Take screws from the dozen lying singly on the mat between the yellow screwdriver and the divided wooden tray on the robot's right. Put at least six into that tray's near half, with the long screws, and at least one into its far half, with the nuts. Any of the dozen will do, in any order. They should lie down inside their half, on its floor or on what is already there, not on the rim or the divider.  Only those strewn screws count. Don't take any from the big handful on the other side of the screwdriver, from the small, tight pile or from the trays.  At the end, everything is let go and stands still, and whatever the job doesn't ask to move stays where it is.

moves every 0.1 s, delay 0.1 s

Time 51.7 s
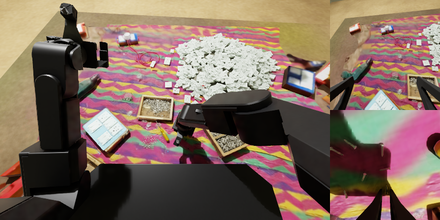C560 R521686319500600500410500543007e550572295 L439576348491555583599515501100e427599249

R502501499
R502501499
R501501499
R502496499
R502491499
R503478500
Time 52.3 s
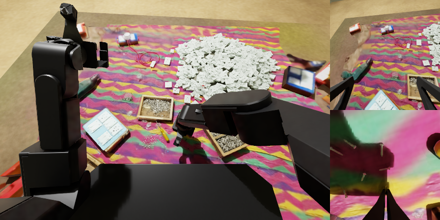C560 R521686319501600500409500542003e552571296 L439576348491555583599515501100e427599249

R508470500
R522463506
R532463504501500503499
R536474496
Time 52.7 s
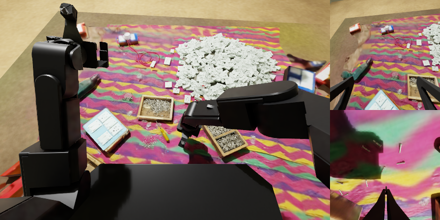C560 R529677316502600500409502542003e564566298 L439576348491555583599515501100e427599249

R533484494
R528488495
R516489501
R522491503
